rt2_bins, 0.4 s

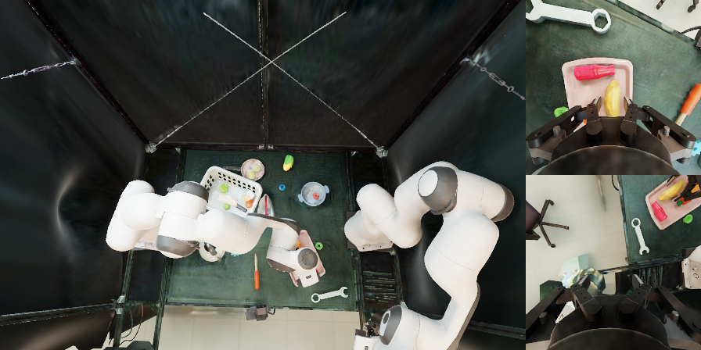R -421 -372 221, 0 0 -100, 98 -20 0, 85. L -152 -163 43, 1 0 -100, -35 94 0, 46. Camera -232 -28 1377, 35 1 -94, 0 -100 -1

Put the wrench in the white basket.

0 128 128 128 128 128 128 0 124 128 146 129 129 151 116
